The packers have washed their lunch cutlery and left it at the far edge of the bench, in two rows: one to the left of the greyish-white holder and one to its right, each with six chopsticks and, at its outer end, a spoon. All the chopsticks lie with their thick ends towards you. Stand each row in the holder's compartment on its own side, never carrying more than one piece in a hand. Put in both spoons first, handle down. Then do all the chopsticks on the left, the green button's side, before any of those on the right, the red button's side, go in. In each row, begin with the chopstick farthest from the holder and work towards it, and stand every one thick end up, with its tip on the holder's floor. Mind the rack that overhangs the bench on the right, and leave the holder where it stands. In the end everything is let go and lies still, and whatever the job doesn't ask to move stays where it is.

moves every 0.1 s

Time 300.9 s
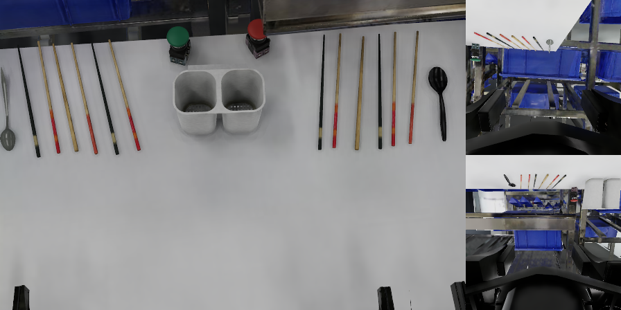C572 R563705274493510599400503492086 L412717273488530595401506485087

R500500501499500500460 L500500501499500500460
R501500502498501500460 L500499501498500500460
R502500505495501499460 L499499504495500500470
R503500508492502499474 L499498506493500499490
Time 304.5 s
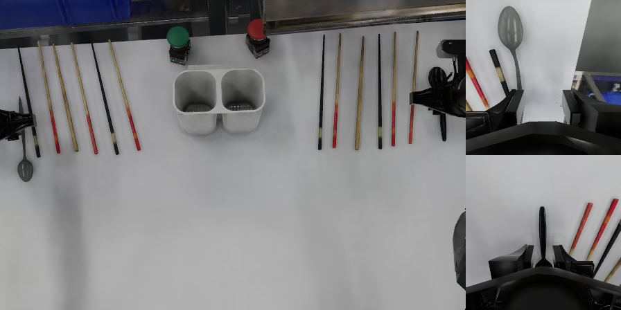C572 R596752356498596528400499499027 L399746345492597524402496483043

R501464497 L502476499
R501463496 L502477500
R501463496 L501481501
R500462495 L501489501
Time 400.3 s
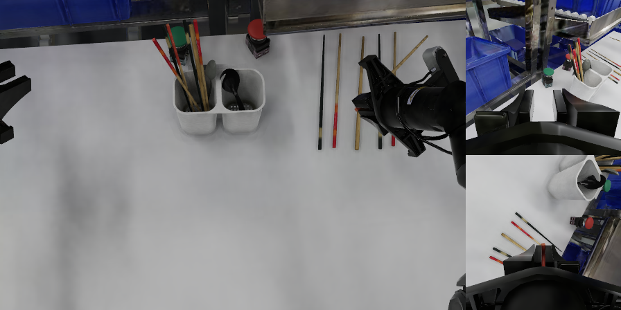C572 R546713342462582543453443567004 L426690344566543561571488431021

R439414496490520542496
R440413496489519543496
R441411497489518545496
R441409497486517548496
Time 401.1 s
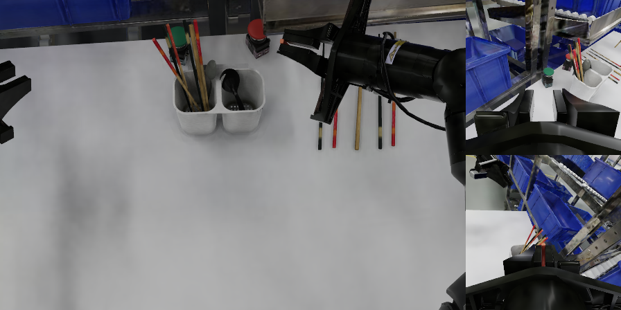C572 R512665344424544547534466588004 L426690344566543561571488431021

R456462508481503538496
R468476509486501528496
R477481508490501522496
R486481504496500515496
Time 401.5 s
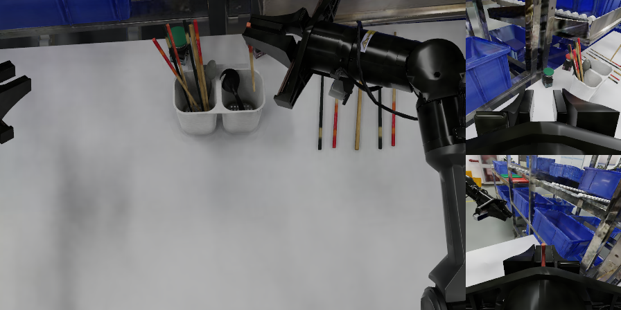C572 R502663347417533544543489590004 L426690344566543561571488431021

R491480501499499511496
R494479499501499509496
R494480498501499509496
R494481497501499509496
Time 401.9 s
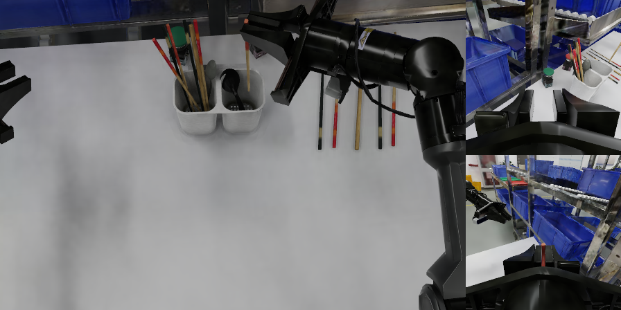C572 R501662347416532544544491589004 L426690344566543561571488431021

R494481497501499508496
R496483497501499507496
R497487498501499505496
R498491498501499503496
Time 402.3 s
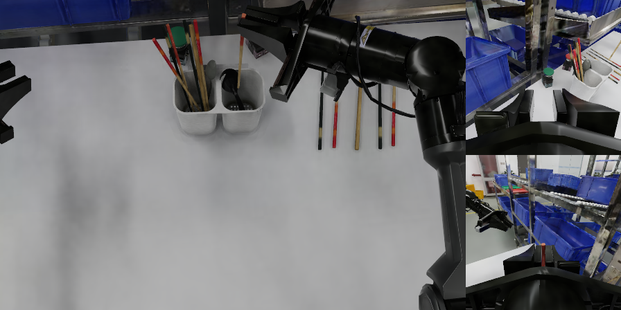C572 R501658347414527544544493590004 L426690344566543561571488431021

R499495498
hold
hold
hold
R498512502499499500496
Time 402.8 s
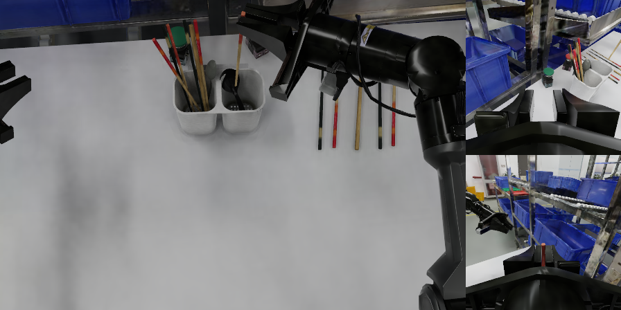C572 R500658347414526544544493590004 L426690344566543561571488431021

R497524504497499499496
R495537507495500498496
R495547511493500498496
R494553513493500498496
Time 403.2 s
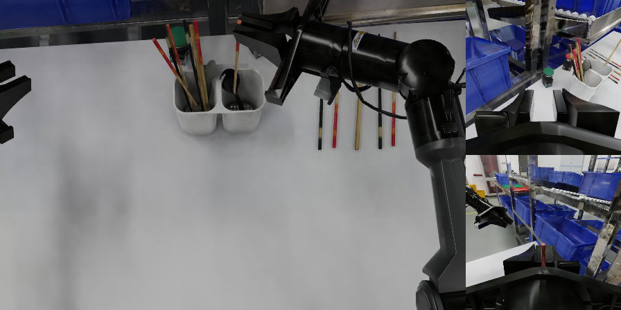C572 R499666349414528543543495590004 L426690344566543561571488431021

R494555512493500498496
R494555511493500497496
R494553509493500497496
R494548508493499498496
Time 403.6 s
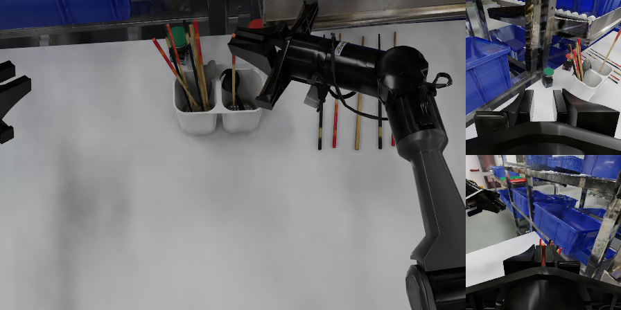C572 R498683353415533542544500590004 L426690344566543561571488431021

R494544506494499498496
R495538503495499499496
R495533501495498499496
R495524499496498499496
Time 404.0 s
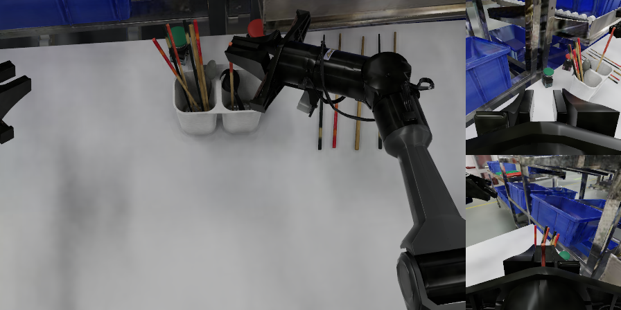C572 R497694356416536542545503589004 L426690344566543561571488431021

R496517497497497499496
R497509495498497499518
R497504494498497500518
R497502493499497500513
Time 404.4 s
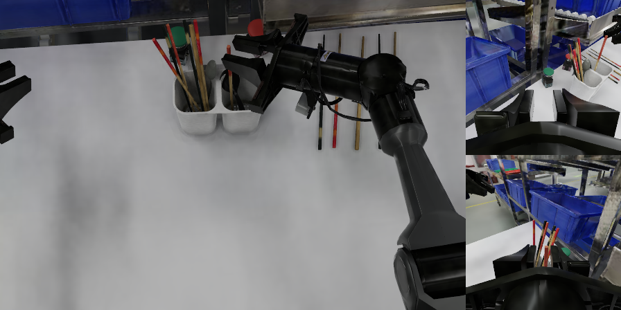C572 R496697357417537541546504589021 L426690344566543561571488431021

R498502493499497500500
R498502493499497500500
R498502493498497500500
R498502494
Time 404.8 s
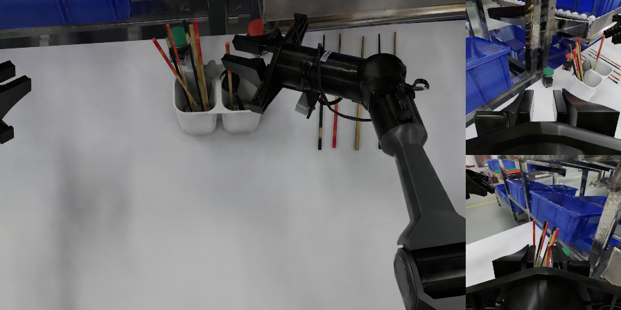C572 R496697357416536541545504589021 L426690344566543561571488431021

R498502494
R498502495
R499502497
R500502498
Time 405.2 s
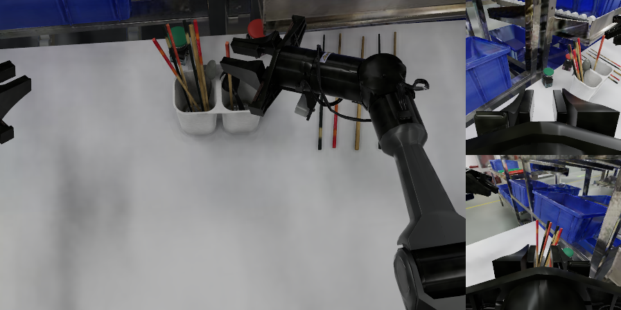C572 R496697355415537539543505590021 L426690344566543561571488431021

hold
hold
hold
R502494499
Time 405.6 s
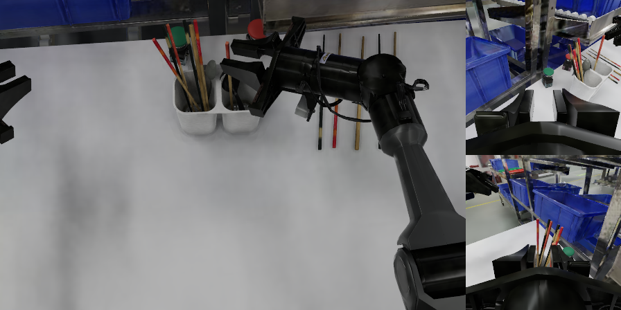C572 R496697355415537538543505590021 L426690344566543561571488431021

R504489498
R508479497501500500495
R511469496502500500495
R523468493509498494500
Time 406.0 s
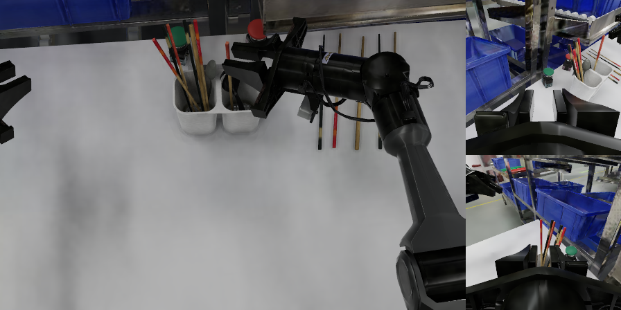C572 R497694353415539536542507591017 L426690344566543561571488431021

R533472491515497489500
R548486487523492480500
R557500484528488472500
R562519483530484464500
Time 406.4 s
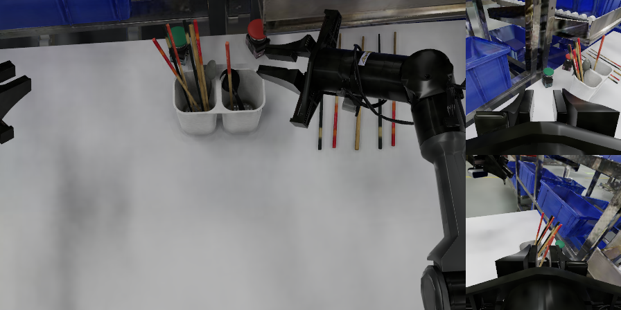C572 R511690347420548537530478593017 L426690344566543561571488431021

R563531485530482460500
R561543488527478458500
R559551492525476457500
R558558496521473456500
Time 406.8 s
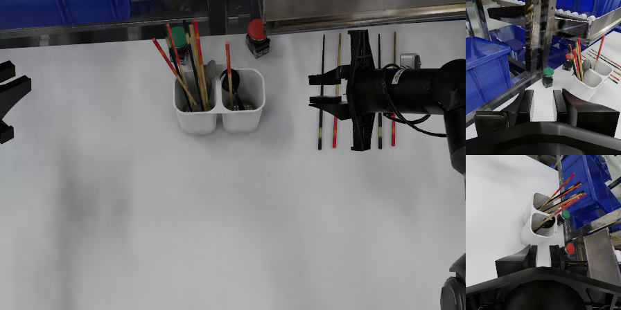C572 R529704341437570534488449585017 L426690344566543561571488431021

R557561499520471456500
R558563502517469456500
R560568504515468457500
R562570507513466457500
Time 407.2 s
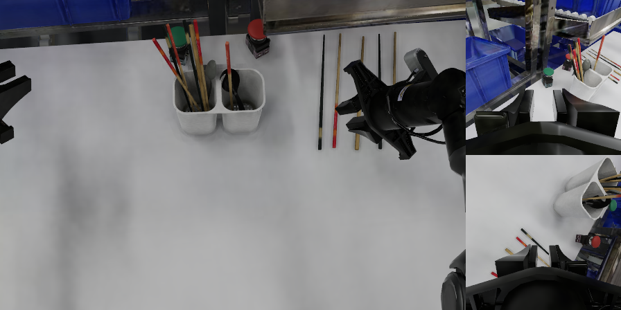C572 R545722338460587527438452563017 L426690344566543561571488431021

R564570509513465457500
R562563510511466460500
R559556512511467462500
R552545512509471467500
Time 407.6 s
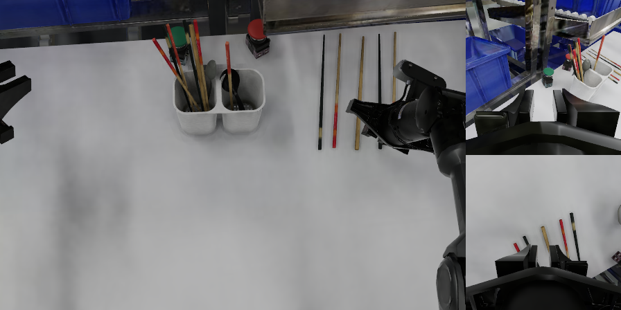C572 R561741338484596525408477531017 L426690344566543561571488431021

R546537513508475472500
R536526512507482479500
R529518511506486484500
R522511510505491488500
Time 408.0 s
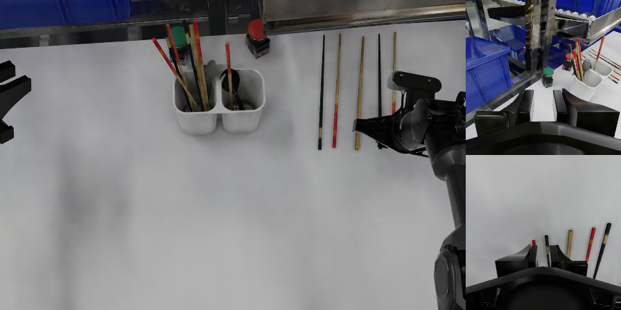C572 R569749338495596526401491514017 L426690344566543561571488431021

R517507509504494491500
R515505509504496492500
R514504509504496493500
R513504509504496493500
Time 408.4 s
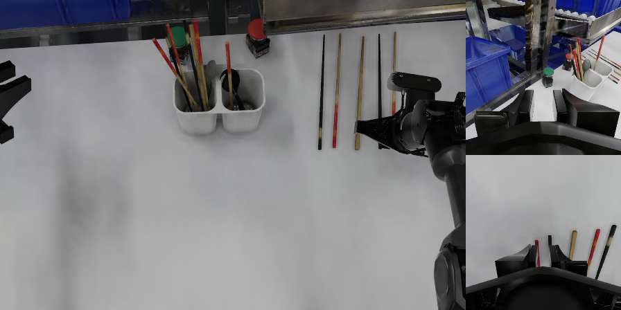C572 R570749339496596526401493512017 L426690344566543561571488431021

R513504509504496494500
R511503507504497495500
R508502505502498496500
R504501502
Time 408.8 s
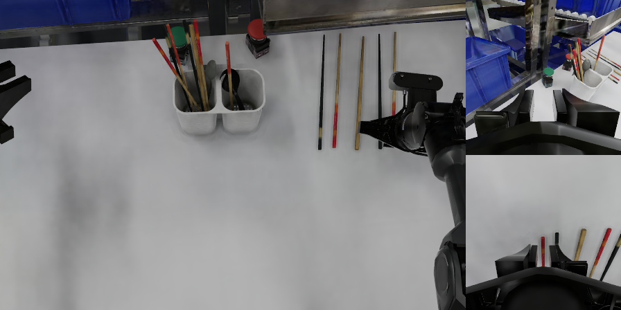C572 R573751340500596529400497509017 L426690344566543561571488431021

R502500501
R500499502
R499499501
R499499501
R499499501
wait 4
R500503500
R500507499
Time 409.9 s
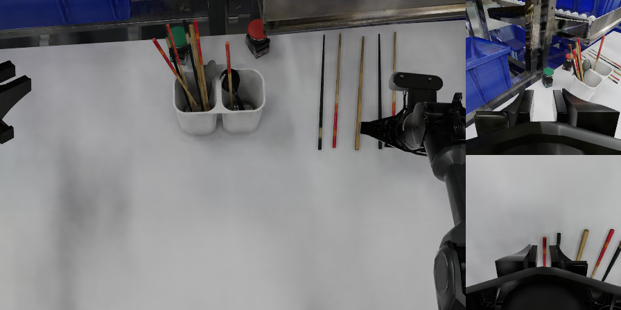C572 R573751341501596529400498508017 L426690344566543561571488431021

R500512499
R500516497
R499518496
R499516497
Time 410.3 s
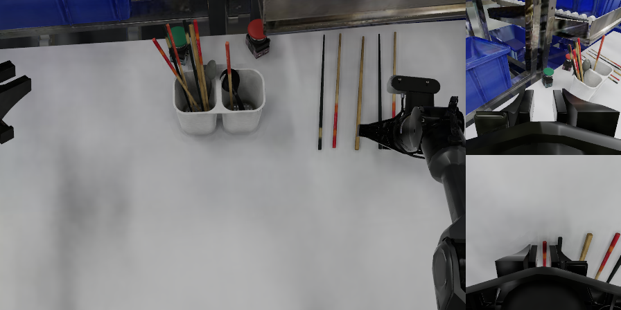C572 R573755341501595530400498508017 L426690344566543561571488431021

R499513497
R500510497
R500508496
R499508495
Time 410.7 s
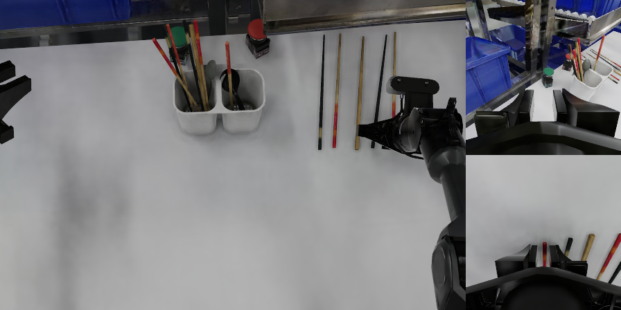C572 R573755342501595531400498509017 L426690344566543561571488431021

R499508495498500500484
R499508495498500500483
R499508494498500501495
R500507494
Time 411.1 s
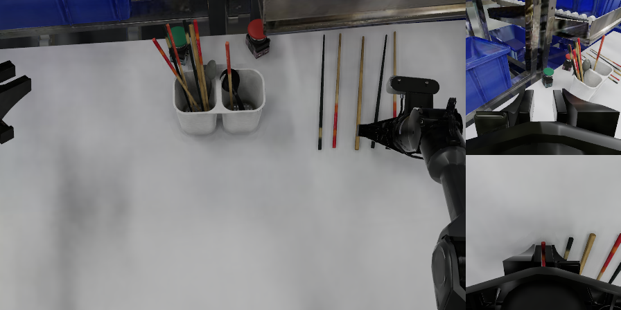C572 R573755342501595532400498508005 L426690344566543561571488431021

R499507494
R499501494
R499494494
R497485494498501502496
R495475494499502503496
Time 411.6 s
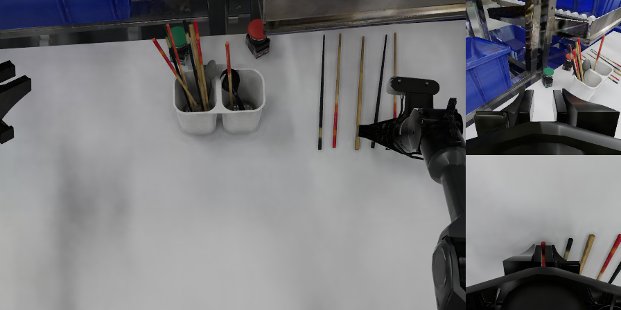C572 R573755341501595530400498509005 L426690344566543561571488431021

R482463496503510511496
R470454500508518518496
R456442501508528529496
R446434500506533536496
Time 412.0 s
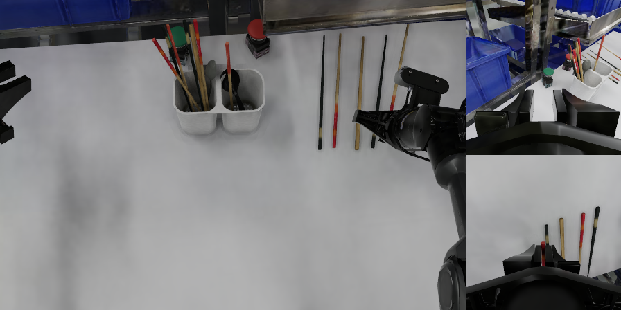C572 R565742341490592537407478528005 L426690344566543561571488431021

R441426499500534541496
R440422497495532544496
R441417497491528544496
R442412497490525543496
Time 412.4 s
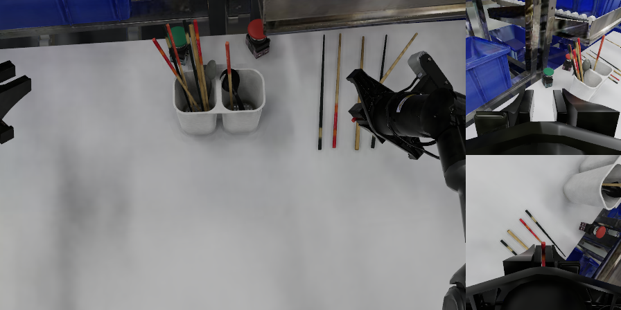C572 R547720341466585540440448561005 L426690344566543561571488431021

R442410496489522543496
R442409495489521543496
R443407496489520544496
R444405496488520545496
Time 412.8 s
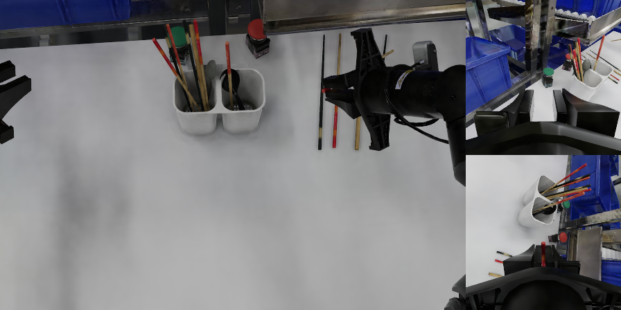C572 R531696342445572543484441579005 L426690344566543561571488431021

R444403497486518548496
R444402498485517551496
R445411499482513551496
R446420501481509550496
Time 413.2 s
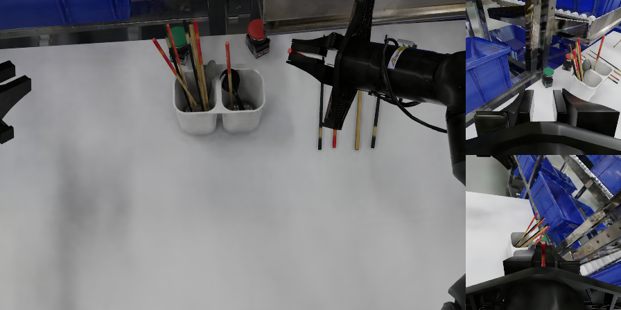C572 R515671344427550547528459587005 L426690344566543561571488431021

R453440504482505543496
R459458507483503537496
R470471507487501527496
R478475505492500521496
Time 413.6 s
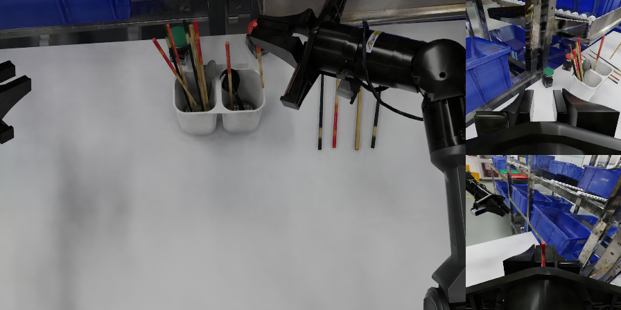C572 R504664347418535545543487589005 L426690344566543561571488431021

R486476500497499515496
R490475497500499512496
R492474496502498510496
R493475495502498509496
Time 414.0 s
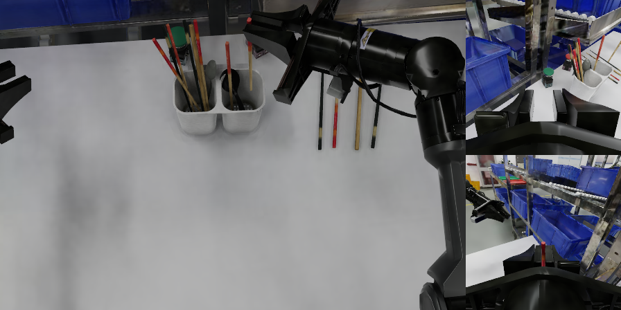C572 R503664348417533545544491589005 L426690344566543561571488431021

R494476495502498509496
R494476494502498509496
R494478495502498508496
R495482495502498506496
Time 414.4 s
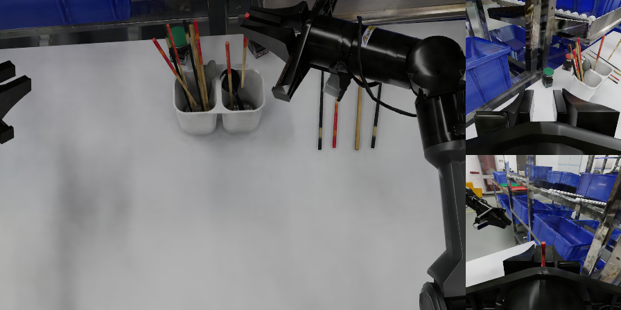C572 R502660348415528544544493589005 L426690344566543561571488431021

R497488496502499503496
R498494497
R499497497
R500498498
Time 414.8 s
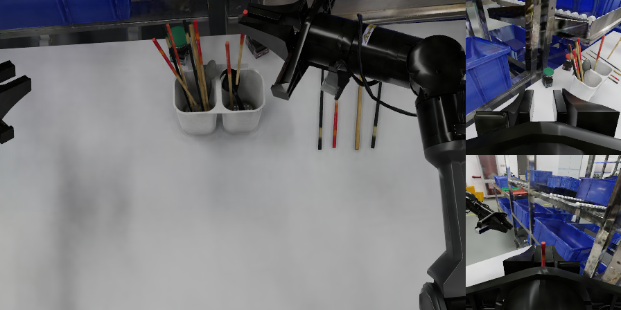C572 R501658348414526544544493589005 L426690344566543561571488431021

R500498498
hold
hold
hold
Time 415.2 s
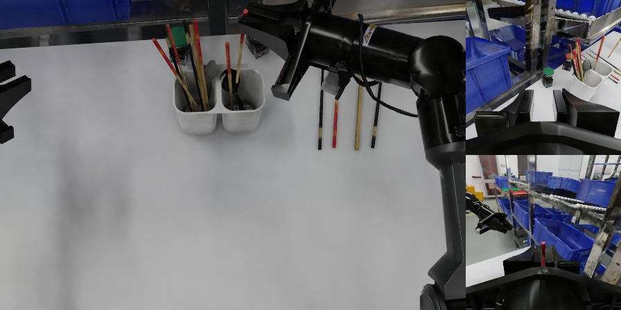C572 R501657347414526544544492589005 L426690344566543561571488431021

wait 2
R499513502498499500496
R497524505496499499496
R496536508495500499496
R495545511494500498496
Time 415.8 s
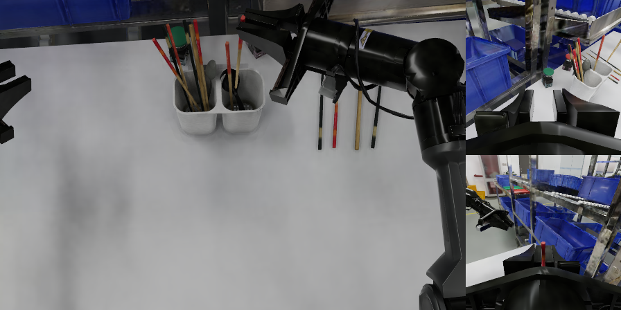C572 R500662347414527543543493590005 L426690344566543561571488431021

R495553514493500498496
R495556516492501498496
R495555515492501498496
R495553514493501498496
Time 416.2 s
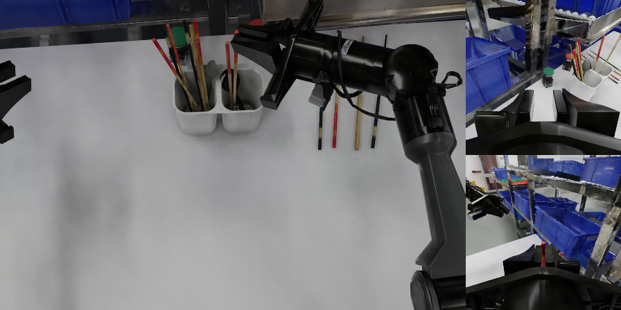C572 R498678351415532542543498590005 L426690344566543561571488431021

R496548511493500498496
R496545509494500498496
R496539507494499499496
R496534505495499499496
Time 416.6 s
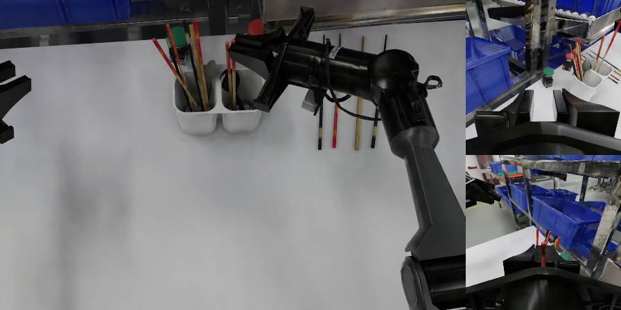C572 R498690355416535541545502589005 L426690344566543561571488431021

R497525503496499499496
R497519501497499499496
R498512499497498500518
R498509497498498500518
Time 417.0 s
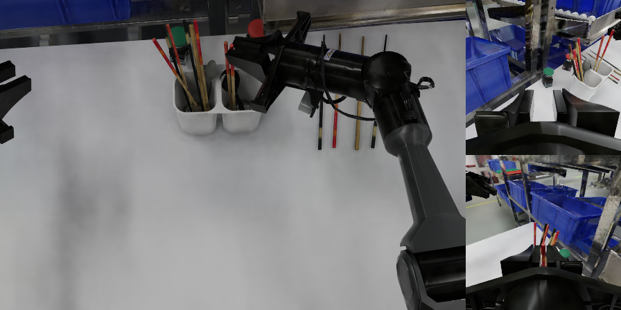C572 R497695356416537541545503589015 L426690344566543561571488431021

R499507497498498500513
R499505496
R499505496
R499505496
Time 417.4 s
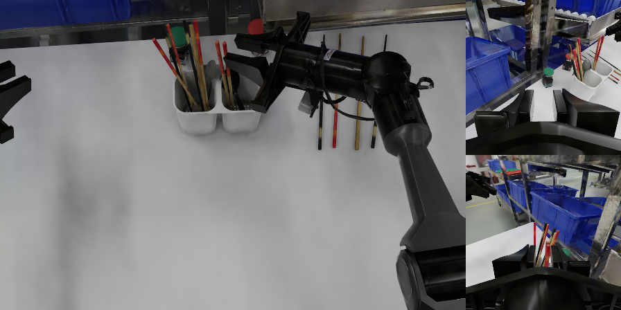C572 R497695356416536541545503589021 L426690344566543561571488431021

R499505496
R499505496
R499504497
R499502498
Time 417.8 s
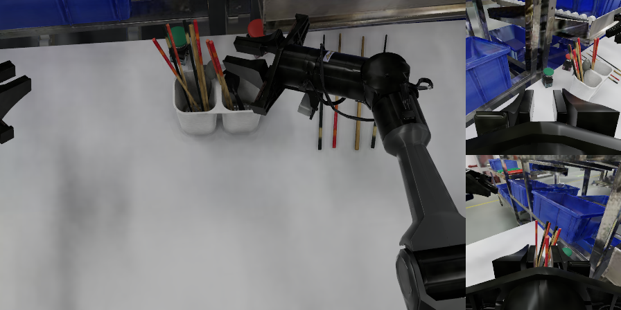C572 R497696355416537539544504590021 L426690344566543561571488431021

hold
hold
R502494499
R505488498
R509480496501500499500
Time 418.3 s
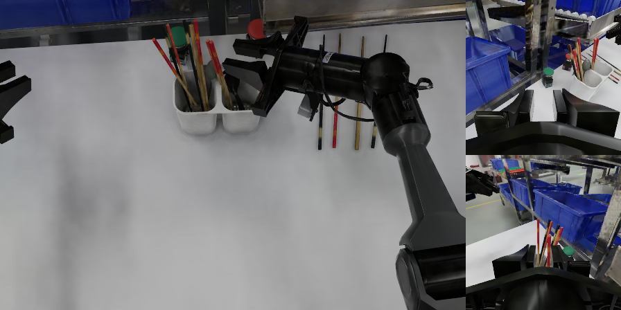C572 R497696354415538538543506590021 L426690344566543561571488431021

R515471495503500498500
R530471490512497491500
R543476486519494483500
R557495481526488472500
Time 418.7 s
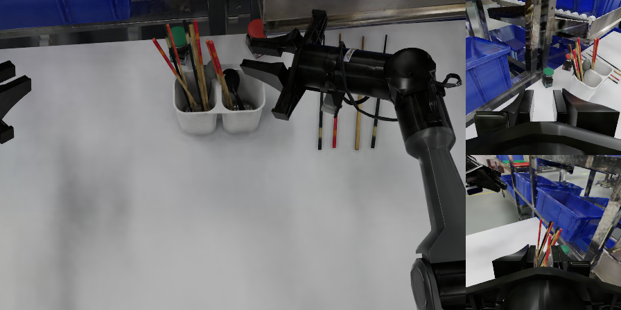C572 R505690350418543537537491592021 L426690344566543561571488431021

R565513478529484463500
R565533479529480457500
R563545482527478454500
R558555488523475453500
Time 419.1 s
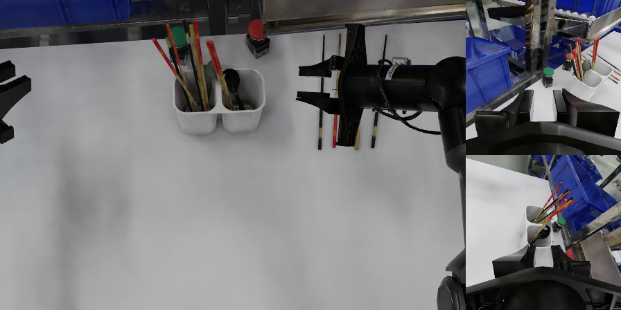C572 R524700342433566534502455589021 L426690344566543561571488431021

R556561493521473453500
R554565497518470453500
R554568500516468453500
R553570505515465454500
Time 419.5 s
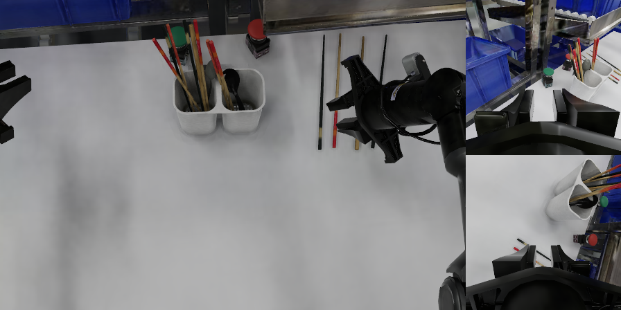C572 R541719337458586528450452572021 L426690344566543561571488431021

R552573508513463454500
R549569509512463456500
R548562511511464458500
R543550512510469464500
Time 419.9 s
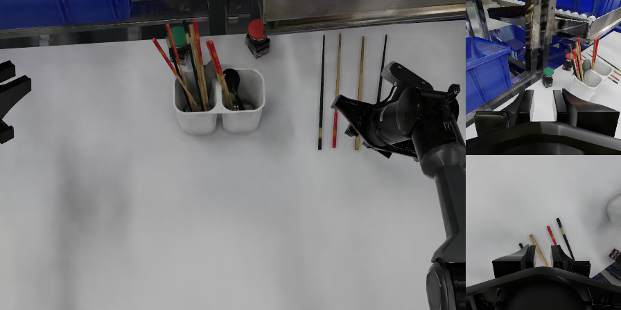C572 R554741336485596524412476542021 L426690344566543561571488431021

R538540513509473469500
R530527513508479477500
R523518513507484482500
R516510512506489488500
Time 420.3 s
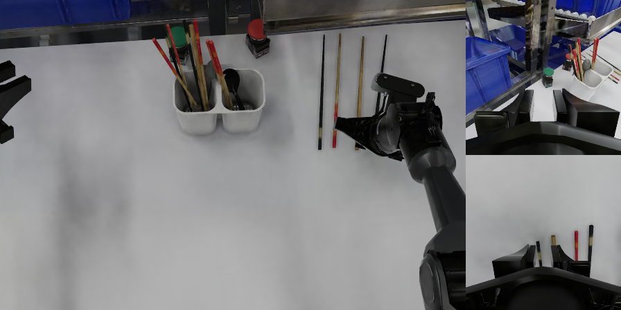C572 R561749337498597525403491524021 L426690344566543561571488431021

R512505511505492491500
R510503510505494493500
R510503510505495493500
R510503510505495493500
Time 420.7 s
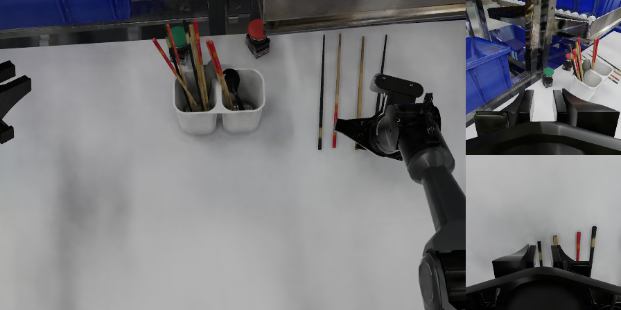C572 R562750337499597526403493522021 L426690344566543561571488431021

R510502510505495493500
R509502508504496494500
R506501505502497496500
R503500503501498498500
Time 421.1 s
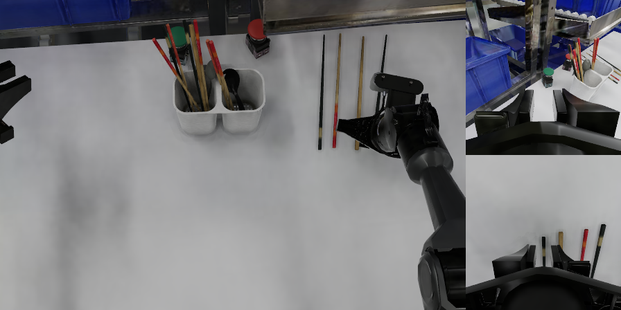C572 R564750339502596529402497518021 L426690344566543561571488431021

R501500502
R501499502
hold
hold
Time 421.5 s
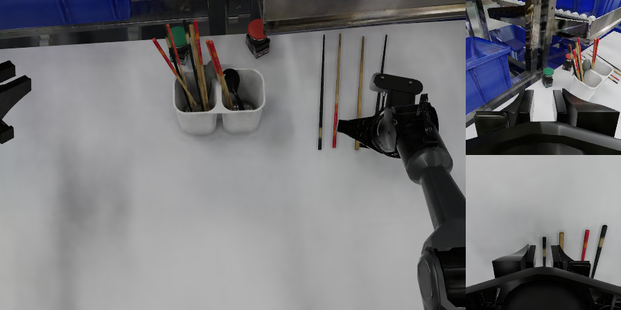C572 R564751339502596529402497518021 L426690344566543561571488431021

hold
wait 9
R499504498
R500508497
R500513497
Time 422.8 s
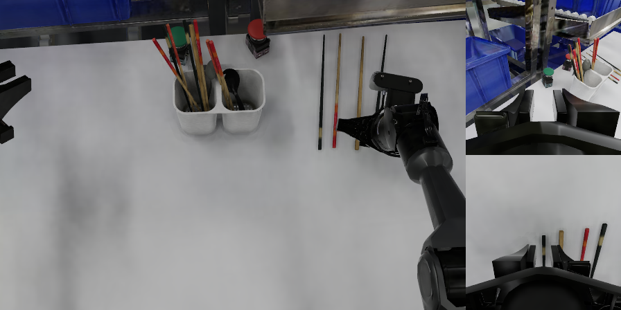C572 R564751340502595530402497517021 L426690344566543561571488431021

R500517496
R500518496
R500517496
R500513496
